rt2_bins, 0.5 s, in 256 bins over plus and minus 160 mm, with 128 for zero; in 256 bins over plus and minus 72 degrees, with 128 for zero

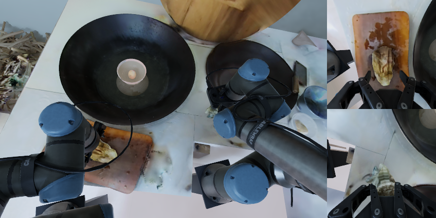R 299 -376 63, 0 0 -100, 100 -2 0, 44. L 232 152 82, 0 0 -100, 84 -55 0, 87. Camera 82 15 744, 36 -21 -91, -23 -97 13

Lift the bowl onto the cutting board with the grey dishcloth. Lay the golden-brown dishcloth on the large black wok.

0 128 128 129 128 128 128 246 121 123 116 128 128 128 0
